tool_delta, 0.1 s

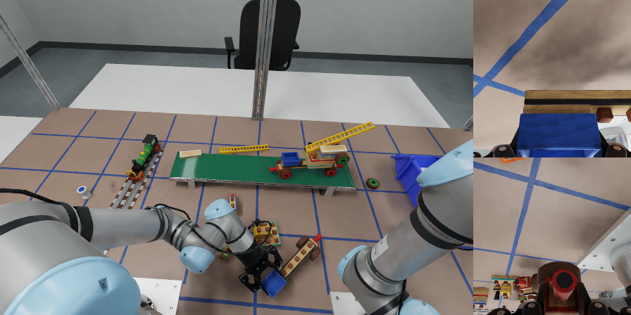R 576 723 350, -70 69 -21, 27 -1 -96, 31. L 124 819 219, 57 69 -44, 74 -20 65, 64. Camera 897, 1 74 67, 100 -1 0

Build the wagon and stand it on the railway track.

R478496490496499496469 L500500500500500500460
